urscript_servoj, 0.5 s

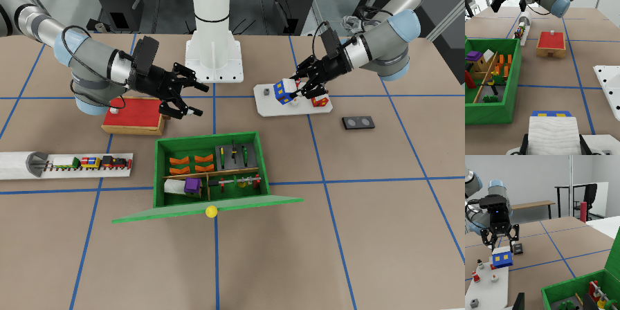R joints 35 -62 90 -5 112 23, 442 -28 265, 17 91 -38, 97 -22 -10, 73. L joints -38 -91 -106 -167 -127 -3, 335 253 193, 1 -73 -68, -100 -2 1, 57. Camera 804 7 707, -41 7 -91, 6 100 5
servoj([0.6189, -1.0886, 1.5786, -0.0858, 1.9535, 0.4010]) # right
rq_move(41) # right
servoj([-0.6681, -1.5828, -1.8480, -2.9118, -2.2167, -0.0501]) # left
rq_move(89) # left

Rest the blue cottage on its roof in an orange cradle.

servoj([0.5768, -0.9892, 1.4189, 0.1392, 1.9301, 0.3948]) # right
servoj([-0.6991, -1.6695, -1.7127, -3.1804, -2.2358, -0.1849]) # left
rq_move(205) # left
